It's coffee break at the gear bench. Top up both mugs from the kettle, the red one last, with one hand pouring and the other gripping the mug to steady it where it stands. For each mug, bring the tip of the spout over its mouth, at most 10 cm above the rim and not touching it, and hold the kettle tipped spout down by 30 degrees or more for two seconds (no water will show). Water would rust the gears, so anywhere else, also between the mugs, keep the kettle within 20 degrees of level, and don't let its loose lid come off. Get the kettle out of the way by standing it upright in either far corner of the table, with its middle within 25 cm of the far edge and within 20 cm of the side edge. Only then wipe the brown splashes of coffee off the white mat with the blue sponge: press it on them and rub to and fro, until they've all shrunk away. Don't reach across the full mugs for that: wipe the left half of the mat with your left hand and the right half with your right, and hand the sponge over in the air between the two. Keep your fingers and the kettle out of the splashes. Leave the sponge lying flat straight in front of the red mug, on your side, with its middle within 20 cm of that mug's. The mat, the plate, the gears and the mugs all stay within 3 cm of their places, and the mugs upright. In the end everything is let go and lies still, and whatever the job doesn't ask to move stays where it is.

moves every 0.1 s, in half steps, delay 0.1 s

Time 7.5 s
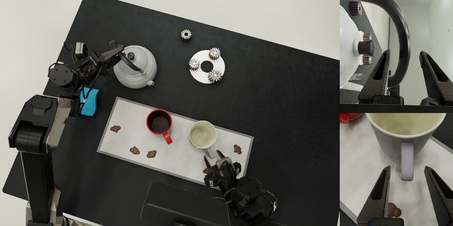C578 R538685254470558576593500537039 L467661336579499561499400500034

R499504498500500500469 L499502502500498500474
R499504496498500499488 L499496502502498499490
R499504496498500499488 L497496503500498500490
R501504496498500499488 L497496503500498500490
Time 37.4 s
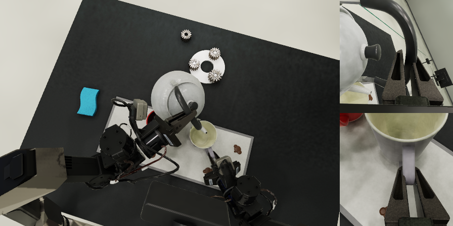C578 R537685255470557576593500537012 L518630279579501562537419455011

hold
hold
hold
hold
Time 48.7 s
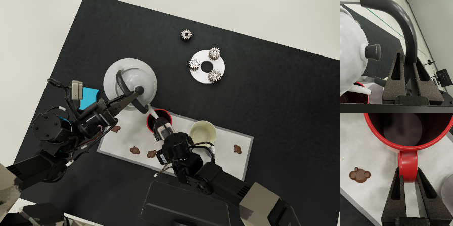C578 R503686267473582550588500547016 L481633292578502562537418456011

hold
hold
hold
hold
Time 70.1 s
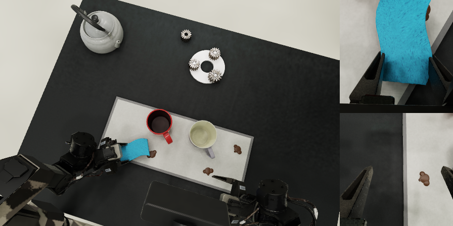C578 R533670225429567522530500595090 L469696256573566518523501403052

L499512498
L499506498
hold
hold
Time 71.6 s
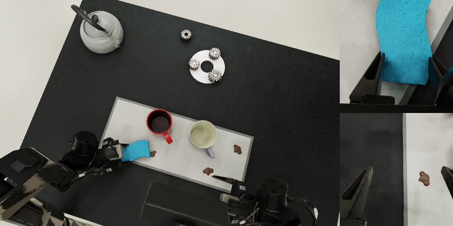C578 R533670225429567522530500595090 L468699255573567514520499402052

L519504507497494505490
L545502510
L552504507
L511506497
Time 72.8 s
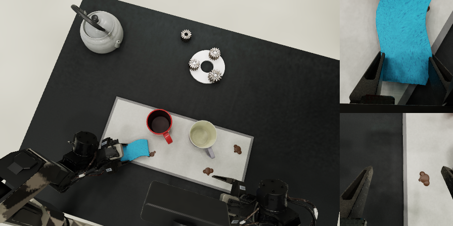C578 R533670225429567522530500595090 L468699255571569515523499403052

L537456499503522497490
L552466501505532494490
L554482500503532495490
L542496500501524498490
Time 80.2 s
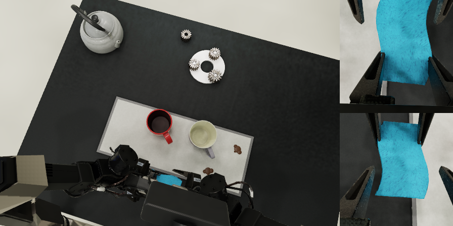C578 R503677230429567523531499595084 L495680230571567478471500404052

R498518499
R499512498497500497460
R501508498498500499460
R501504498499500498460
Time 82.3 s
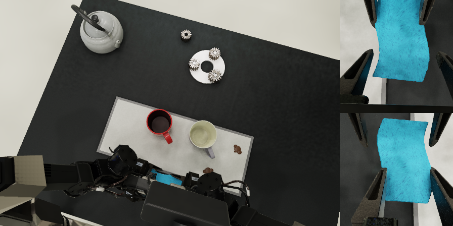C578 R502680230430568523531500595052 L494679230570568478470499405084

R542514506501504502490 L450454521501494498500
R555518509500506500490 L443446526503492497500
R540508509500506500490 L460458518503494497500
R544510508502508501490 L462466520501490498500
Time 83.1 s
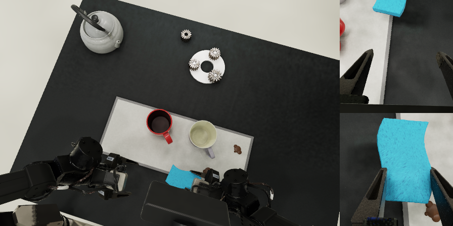C578 R520687233431568527537501593052 L476666236572567484480499402084

R572524510502510499490 L440468524502480499500
R566522511500510500490 L442470524502480499500
R559522509500508500490 L449474524502478501500
R542514506 L464482519502484501500
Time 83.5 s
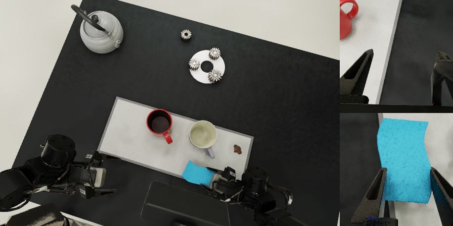C578 R533691235433567531543501590052 L466661239574566492491499400084

R533512505500504500490 L469486516502488501500
R528512504 L471488515501488502500
R521510502500504500490 L477492513501488502500
R510514499 L483494512501490502500
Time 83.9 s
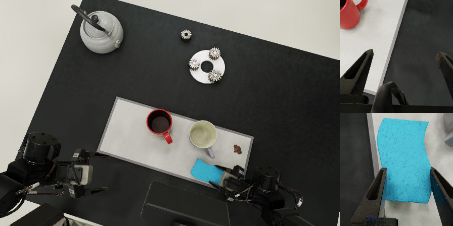C578 R540693237433567534545500589052 L460658241575566498498499400084

R504514499 L484494509501492502500
R502516499 L482494510501492502500
R502516499 L484494509501492502500
R501514498 L484498511499490502500
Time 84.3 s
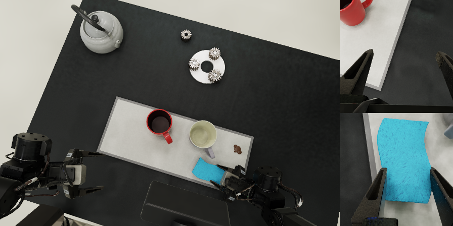C578 R541695237434567534546500589052 L457656242575566501501501400084

R501514498 L484496511499492502500
R499512498 L486498508497494503500
R499508498 L492502509496494501500
R499504498 L498504507
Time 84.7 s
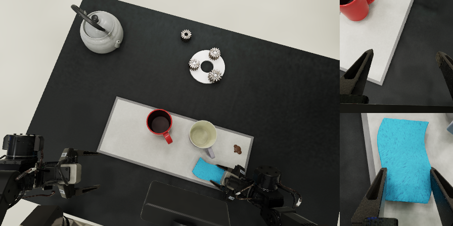C578 R541697237434567534546500589052 L455655243574567503503501400084

L499502502
hold
hold
hold
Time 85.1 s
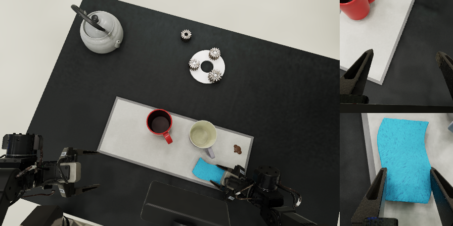C578 R541697237434567534546500589052 L455655243574567504504501400084

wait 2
R499508502501500502490
R499516504504500505490
R483514512
R465510517
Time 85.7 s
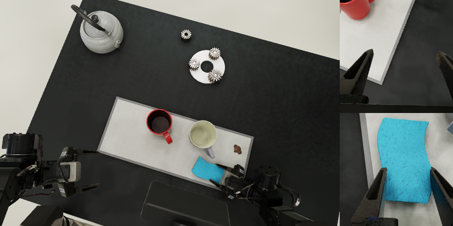C578 R541698238432564535546499589052 L455655243574567504505500400084

R489506503
R523506485
R545504476
R552506470495504497490
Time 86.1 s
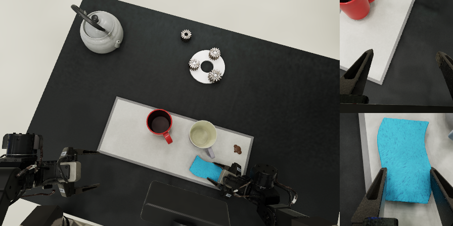C578 R540699238431563535544499590052 L455655243574567504505500400084

R516504489495504497490
R480504508
R456502520
R450504521
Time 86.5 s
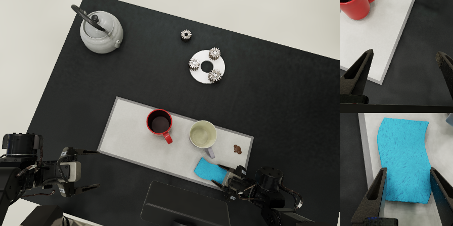C578 R542699238433564536547499588052 L455655243574567504505500400084

R486504502
R523504485
R545504476
R552504472
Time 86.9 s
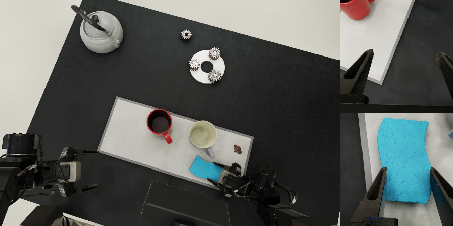C578 R540699238431563535545499589052 L455655243574567504505500400084

R516504489
R480504508
R474490510
R486480502
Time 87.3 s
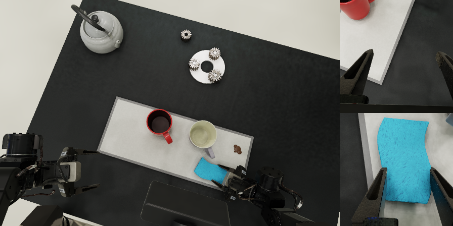C578 R542699237432565536546499589052 L455655243574567504505500400084

R518472484
R541464471
R561472465
R565484460
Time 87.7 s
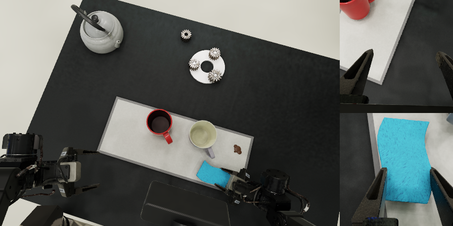C578 R546695233432565534545501589052 L455655243574567504505500400084

R560494463
R564498477
R571498487499502496490
R576498496
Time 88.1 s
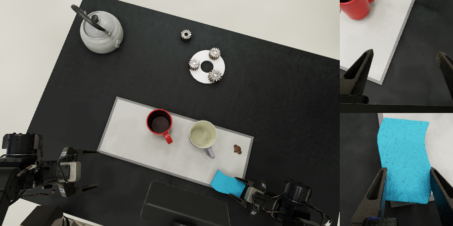C578 R558694226432565534545500589052 L455655243574567504505500400084

R557498529
R541500559
R530500572
R517502572498500499490
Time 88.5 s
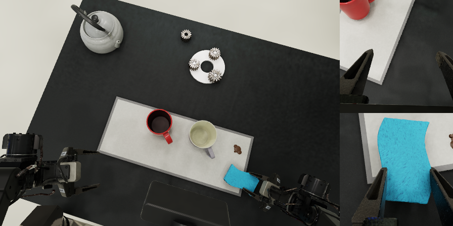C578 R569693232433566535546499589052 L455655243574567504505500400084

R505502572
R497502572
R496502564
R497502545
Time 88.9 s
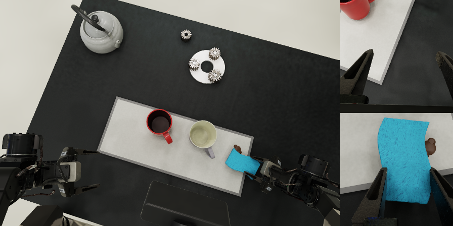C578 R570693246434566535546500589052 L455655243574567504505500400084

R496502537
R495502533
R495502531
R497502524
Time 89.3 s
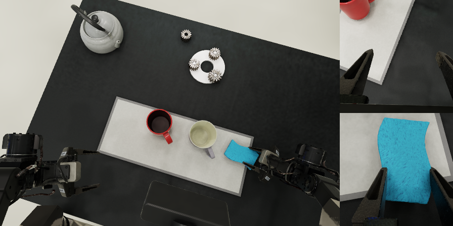C578 R570694253434566535546500589052 L455655243574567504505500400084

R497500518
R497506511
R498510507
R497516505
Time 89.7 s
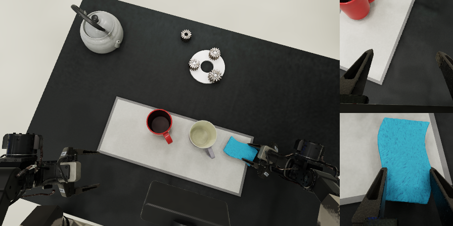C578 R569695255433566534546500589052 L455655243574567504505500400084

R497516505
R497514503
R498508501
hold
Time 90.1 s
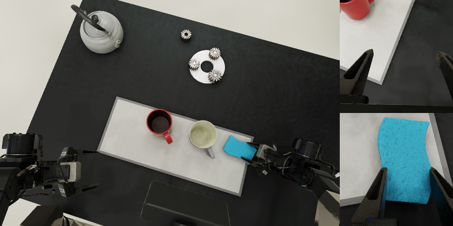C578 R570697256434566535546499589052 L455655243574567504505500400084

hold
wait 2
R498508499
R498518499501500504490
R480516508
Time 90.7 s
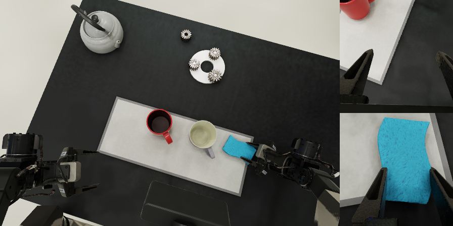C578 R569698257433566535546499589052 L455655243574567504505500400084

R463510515
R487506500
R521506481
R546506472
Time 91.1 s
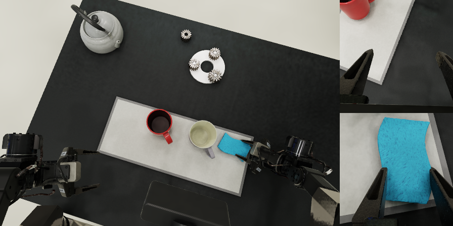C578 R566698258432564535545499589052 L455655243574567504505500400084

R550506472
R517506493
R481506512
R459504523
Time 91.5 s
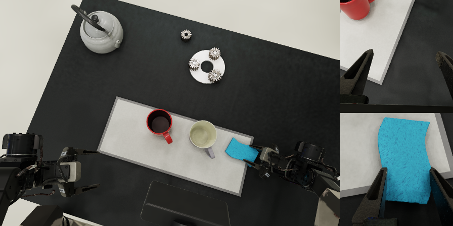C578 R571699255432565535546501589052 L455655243574567504505500400084

R453504523
R488504502
R521504481
R546506472
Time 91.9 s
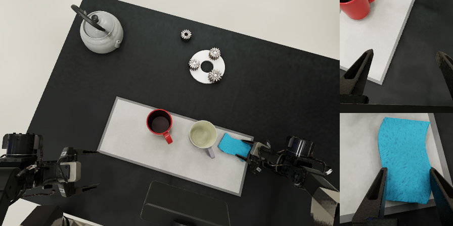C578 R566698258432564535545499589052 L455655243574567504505500400084

R550506472
R515506493
R481506512
R475490514
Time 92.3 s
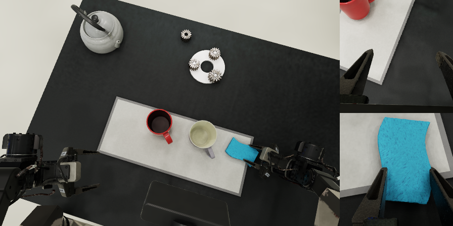C578 R571699255432565535546500589052 L455655243574567504505500400084

R487476504
R482470474500502500490
R469470453502504499490
R461472441502504499490
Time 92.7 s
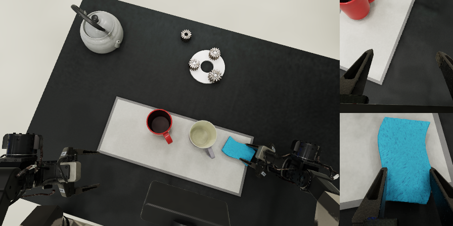C578 R567697254433565535547501588052 L455655243574567504505500400084

R457480440502506499490
R453486441504506499490
R451490440502506499490
R443492450502506499490
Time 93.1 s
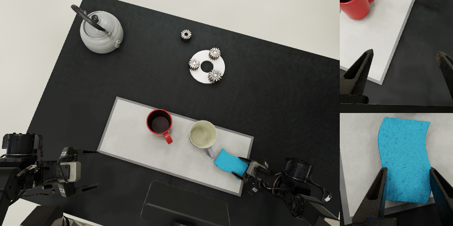C578 R559695242435566538551502586052 L455655243574567504505500400084

R435492459504506499490
R432492462504504499490
R429492473502504499490
R425492485
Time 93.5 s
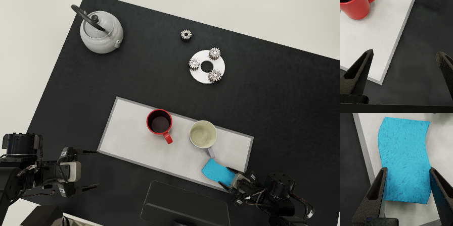C578 R547694235438567541556501583052 L455655243574567504505500400084

R424492490502502501490
R424496496501504502490
R421500503501504502490
R423502507
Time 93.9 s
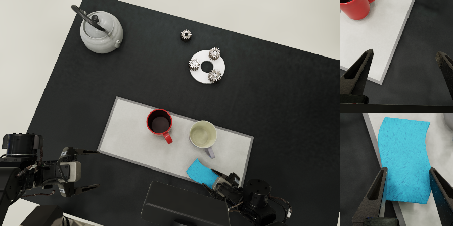C578 R533693235441566545560500580052 L455655243574567504505500400084

R424504512498500501490
R425502521498504501490
R424500525
R425500527500502500490
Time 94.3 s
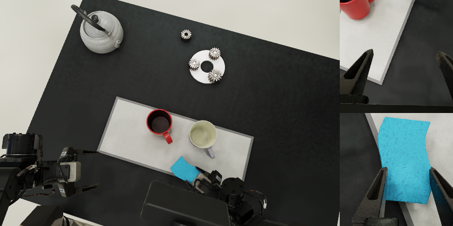C578 R519693237442567546563500578051 L455655243574567504505500400084

R428502532
R428502532500502500490
R430504531500504500490
R432506531
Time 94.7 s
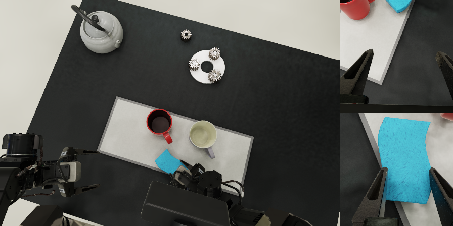C578 R506693243444567548565500576051 L455655243574567504505500400084

R438506529500502500490
R458506521
R465504515
R471504515498502501490
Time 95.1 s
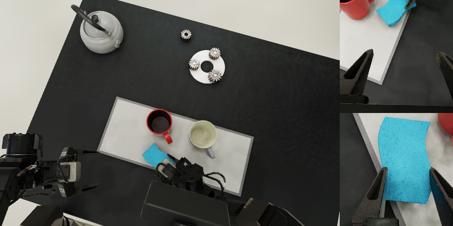C578 R496694248444567549566500575051 L455655243574567504505500400084

R469500516
R476502511
R485508507
R493512504
